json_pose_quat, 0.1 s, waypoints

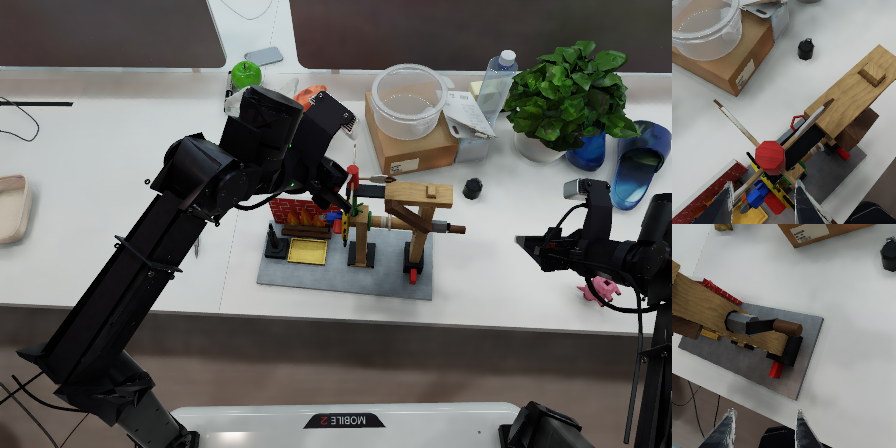R 269 -288 259, 57 52 -64, 20 -84 -50, 29. L 349 1 349, 47 -55 -69, -75 -66 0, 31. Camera -20 -14 863, 48 3 -88, -2 -100 -4
{"right": {"position": [0.269, -0.288, 0.259], "rotation": [0.282, -0.905, -0.011, -0.318], "gripper": 0.029}, "left": {"position": [0.349, 0.001, 0.349], "rotation": [0.164, 0.837, -0.380, 0.357], "gripper": 0.031}}

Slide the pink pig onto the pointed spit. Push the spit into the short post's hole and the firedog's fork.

{"right": {"position": [0.269, -0.303, 0.254], "rotation": [0.279, -0.906, -0.011, -0.318], "gripper": 0.030}, "left": {"position": [0.350, 0.031, 0.339], "rotation": [0.165, 0.836, -0.384, 0.356], "gripper": 0.032}}
